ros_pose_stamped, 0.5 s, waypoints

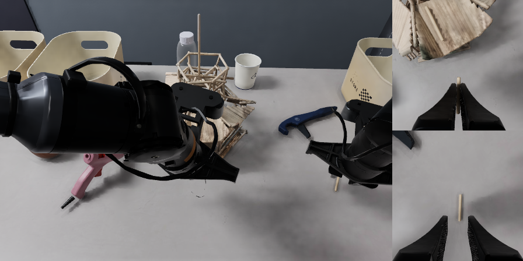R 279 -284 54, 35 -17 -92, -45 -89 -1, 25. L 260 4 102, 48 -16 -86, -38 -92 -3, 3. Camera -18 -2 463, 71 0 -71, 2 -100 1
right_pose: {position: {x: 0.2786, y: -0.2837, z: 0.0544}, orientation: {x: 0.954, y: -0.228, z: 0.192, w: 0.043}}
right_gripper: {position: 0.0255}
left_pose: {position: {x: 0.2605, y: 0.0044, z: 0.1025}, orientation: {x: 0.946, y: -0.191, z: 0.259, w: 0.034}}
left_gripper: {position: 0.0028}

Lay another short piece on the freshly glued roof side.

right_pose: {position: {x: 0.2758, y: -0.2850, z: 0.0519}, orientation: {x: 0.954, y: -0.228, z: 0.187, w: 0.046}}
right_gripper: {position: 0.0263}
left_pose: {position: {x: 0.3023, y: -0.0154, z: 0.1359}, orientation: {x: 0.952, y: -0.034, z: 0.305, w: 0.009}}
left_gripper: {position: 0.0000}
